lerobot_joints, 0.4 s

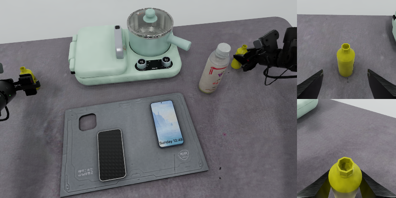R joints -20 138 104 -8 -42 -32, 599 -406 61, 74 44 -51, 51 -86 -1, 36. L joints 3 110 66 15 0 0, 539 328 109, 86 4 -51, 5 -100 0, 61. Camera 74 0 607, 57 -8 -82, -14 -99 0
{"right_j1.pos": -20.1, "right_j2.pos": 138.5, "right_j3.pos": 103.8, "right_j4.pos": -7.8, "right_j5.pos": -42.5, "right_j6.pos": -31.7, "right_grip.pos": 41, "left_j1.pos": 3.4, "left_j2.pos": 109.7, "left_j3.pos": 66.0, "left_j4.pos": 15.2, "left_j5.pos": -0.4, "left_j6.pos": -0.3, "left_grip.pos": 70}

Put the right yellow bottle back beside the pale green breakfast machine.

{"right_j1.pos": -20.1, "right_j2.pos": 139.2, "right_j3.pos": 103.3, "right_j4.pos": -6.5, "right_j5.pos": -42.8, "right_j6.pos": -31.3, "right_grip.pos": 0, "left_j1.pos": 3.4, "left_j2.pos": 109.7, "left_j3.pos": 66.0, "left_j4.pos": 15.2, "left_j5.pos": -0.4, "left_j6.pos": -0.3, "left_grip.pos": 71}
